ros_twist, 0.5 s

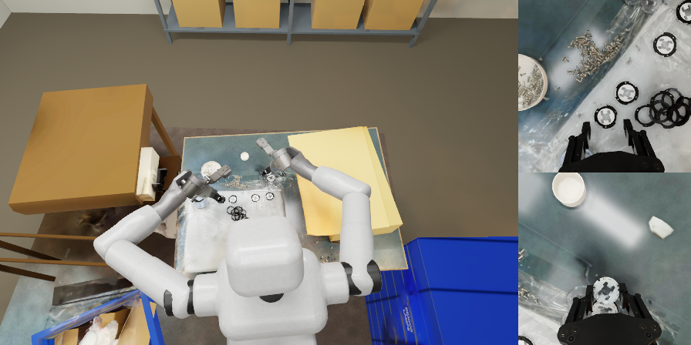R 566 -61 6, 30 21 -93, 49 -87 -3, 36. L 445 170 56, 22 -27 -94, -77 -63 0, 47. Camera -84 20 1268, 46 -3 -89, -10 -99 -2

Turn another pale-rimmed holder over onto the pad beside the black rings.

right_twist: {linear: {x: -0.019, y: 0.007, z: 0.084}, angular: {x: 0.21, y: 0.07, z: -0.07}}
right_gripper: {position: 0.026}
left_twist: {linear: {x: -0.008, y: -0.024, z: 0.037}, angular: {x: -0.31, y: -0.10, z: -0.05}}
left_gripper: {position: 0.047}
